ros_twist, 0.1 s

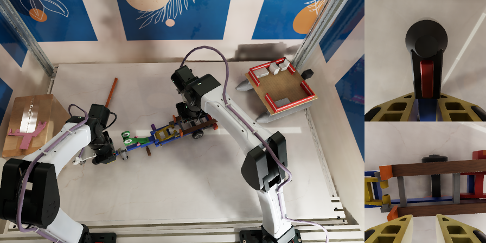R 402 -51 136, 23 7 -97, 32 -95 1, 20. L 295 247 43, 2 -5 -100, 93 37 0, 14. Camera -37 -10 905, 48 -1 -88, -2 -100 0

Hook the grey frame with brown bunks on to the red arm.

right_twist: {linear: {x: 0.000, y: 0.000, z: 0.000}, angular: {x: 0.00, y: 0.00, z: 0.00}}
right_gripper: {position: 0.020}
left_twist: {linear: {x: -0.002, y: -0.002, z: -0.004}, angular: {x: 0.00, y: 0.00, z: 0.00}}
left_gripper: {position: 0.012}
